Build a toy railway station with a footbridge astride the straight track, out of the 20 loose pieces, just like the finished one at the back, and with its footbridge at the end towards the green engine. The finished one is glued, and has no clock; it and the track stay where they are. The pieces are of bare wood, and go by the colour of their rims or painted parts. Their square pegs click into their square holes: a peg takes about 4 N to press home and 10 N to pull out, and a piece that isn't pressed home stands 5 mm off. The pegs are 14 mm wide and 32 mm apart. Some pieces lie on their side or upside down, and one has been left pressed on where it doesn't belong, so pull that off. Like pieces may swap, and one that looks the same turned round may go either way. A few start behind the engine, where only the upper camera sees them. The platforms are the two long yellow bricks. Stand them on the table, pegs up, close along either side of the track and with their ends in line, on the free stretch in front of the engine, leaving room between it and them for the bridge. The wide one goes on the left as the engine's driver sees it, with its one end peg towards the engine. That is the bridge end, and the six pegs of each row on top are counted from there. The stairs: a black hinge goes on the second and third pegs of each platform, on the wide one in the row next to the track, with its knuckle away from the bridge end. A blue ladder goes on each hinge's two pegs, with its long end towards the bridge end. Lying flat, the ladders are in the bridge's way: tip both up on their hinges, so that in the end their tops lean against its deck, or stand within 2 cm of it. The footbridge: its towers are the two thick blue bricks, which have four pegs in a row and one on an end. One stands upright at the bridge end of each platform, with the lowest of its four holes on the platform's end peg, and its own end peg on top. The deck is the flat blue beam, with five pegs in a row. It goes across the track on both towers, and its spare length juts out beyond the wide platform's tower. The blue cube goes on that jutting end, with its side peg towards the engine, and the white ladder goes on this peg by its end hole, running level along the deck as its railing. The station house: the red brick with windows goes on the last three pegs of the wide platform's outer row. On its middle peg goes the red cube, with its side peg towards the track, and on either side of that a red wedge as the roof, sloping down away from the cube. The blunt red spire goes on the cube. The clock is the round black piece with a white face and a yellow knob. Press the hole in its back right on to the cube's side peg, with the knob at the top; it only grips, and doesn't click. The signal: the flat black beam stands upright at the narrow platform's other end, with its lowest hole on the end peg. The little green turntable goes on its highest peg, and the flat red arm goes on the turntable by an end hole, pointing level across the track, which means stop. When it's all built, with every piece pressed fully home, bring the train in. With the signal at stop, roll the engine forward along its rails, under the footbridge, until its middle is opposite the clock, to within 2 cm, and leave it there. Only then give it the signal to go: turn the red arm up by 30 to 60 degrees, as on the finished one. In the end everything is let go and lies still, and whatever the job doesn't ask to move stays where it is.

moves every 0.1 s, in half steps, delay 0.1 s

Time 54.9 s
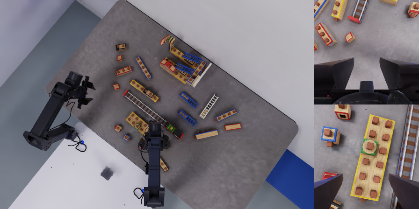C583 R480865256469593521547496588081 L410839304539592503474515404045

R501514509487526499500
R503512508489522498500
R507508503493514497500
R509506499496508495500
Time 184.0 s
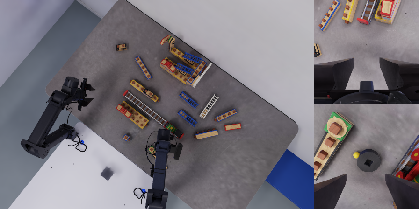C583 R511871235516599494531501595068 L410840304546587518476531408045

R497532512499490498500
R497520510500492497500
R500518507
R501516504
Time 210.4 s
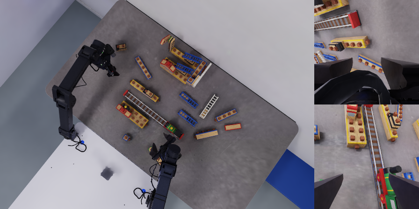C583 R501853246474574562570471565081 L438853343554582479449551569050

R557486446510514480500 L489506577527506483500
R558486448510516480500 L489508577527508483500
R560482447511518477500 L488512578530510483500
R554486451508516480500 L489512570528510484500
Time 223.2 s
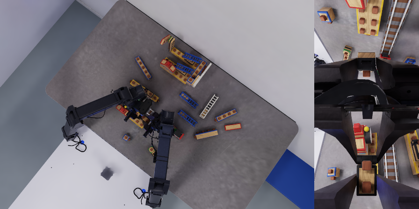C583 R480847272438574526559522578031 L476845279529587459555520581031

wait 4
L500500500500500500516
L500500500500500500516
L500500500500500500514
hold
hold
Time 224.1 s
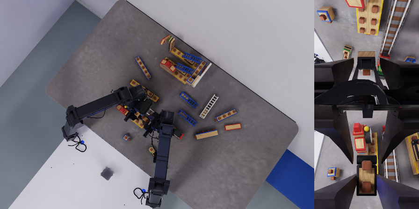C583 R480848272438574525559522578031 L477845278529586459555520581046

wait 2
L498498501
L497498502
L488480511
L479462522
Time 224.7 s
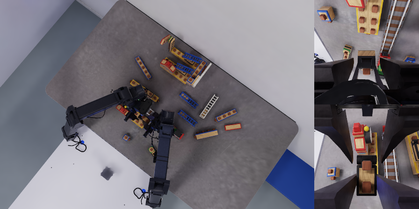C583 R480848272438574525559522578031 L477844279529586459555520581046

L458464531501494504500
L436478531500490507500
L434488528500488510500
R495510506499500491490 L434496528501486509500
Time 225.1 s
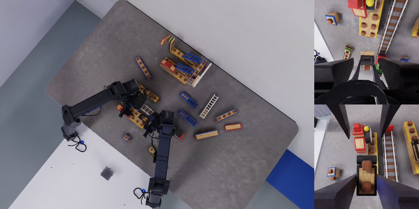C583 R480848272438574525559522578031 L469838285530587461551520584046

R488518511497500482490 L431504528503482508500
R482524516495498476490 L425506530503480508500
R489514513497500485490 L452504522502486503500
R493518510495502484490 L454506521502486503500
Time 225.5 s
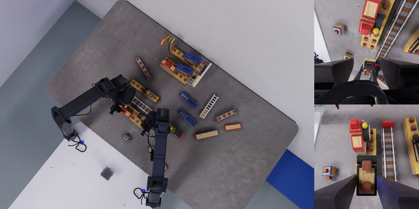C583 R478851274446581523560517578031 L456838290531588465540522589046

R492522513496502478490 L442506522504482505500
R483528517496500474490 L428504530505476504500
R488520511497500482490 L452504522504484502500
R493522510497502482490 L452504522504482502500
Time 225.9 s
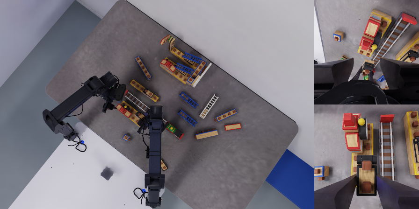C583 R475855276457588521561511578031 L445838295533589470529520593046

R493526515498502477490 L442506525505478504500
R486534518497502472490 L426504531505472504500
R490522510498502484490 L455504520504484502500
R497520507501502492490 L455506520505482504500
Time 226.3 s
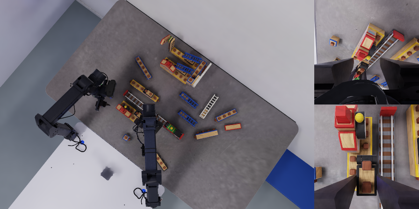C583 R473860278468593519562505578031 L434838300536591477516518597046

R505526506501502494490 L443506524507476503500
R504530505 L434504528507472503500
R500520503 L445504523507476503500
R498508501 L454504518504480502500
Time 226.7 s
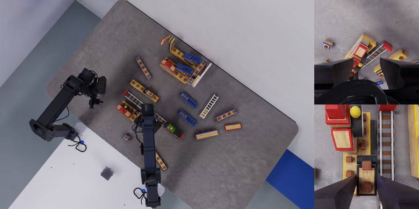C583 R473864279471594519563503577031 L424839304538591486501515599046

L460504517504482502500
L468504514504486502500
L479502508504490502500
L481502509504492502500
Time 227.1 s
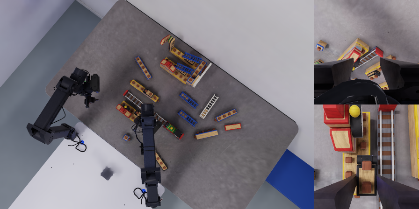C583 R473865279472594520563503577031 L417839307539592492491513599046

L483504507503492500500
L482504506501492502500
L482502506501492502500
L482502506501492502500
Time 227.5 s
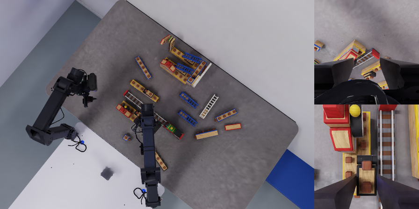C583 R473865279472594519563503577031 L414839308539592495486511598046

L482504506502492503500
L490504503
L496502501
hold
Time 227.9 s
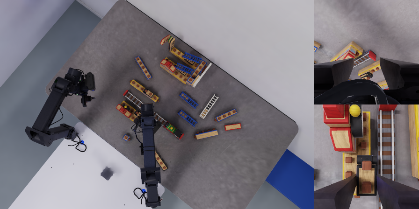C583 R473865279472594519563503577031 L411839309538592497482510598046

hold
hold
hold
hold
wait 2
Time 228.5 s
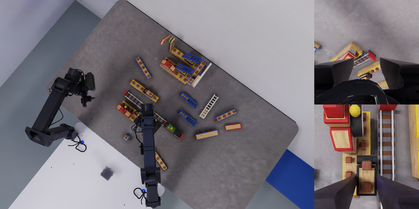C583 R473865279472594519563503577031 L411839309538593498482510598046

hold
R492504499
R483506497
R486504498
R493502500
R498504501
